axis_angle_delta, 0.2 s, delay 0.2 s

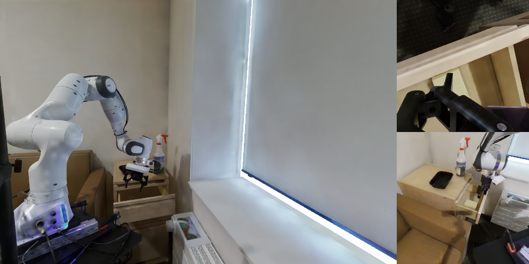R 505 93 -3, -20 14 -97, -48 85 23, 89. Camera -369 -813 534, 88 46 -13, 46 -88 3

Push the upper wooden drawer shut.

position: -7.8 -2.7 0.8; rotation: 0.75 -0.34 -0.57 15.5; gripper: 8.9
